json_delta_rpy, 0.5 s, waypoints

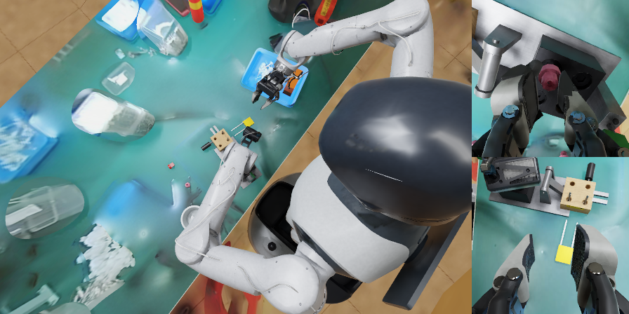R 396 -167 241, 1 82 -58, 100 -1 0, 35. L 318 4 93, 4 -21 -98, -98 -18 -1, 14. Camera 215 203 1179, 12 -16 -98, -77 -63 1

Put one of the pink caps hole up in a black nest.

{"right": {"position": {"x": 0.5, "y": 0.6, "z": 0.8}}, "left": {"position": {"x": -0.8, "y": 2.4, "z": -10.3}, "rotation": {"roll": -1.2, "pitch": 0.4, "yaw": 0.0}, "grip": 0.00}}
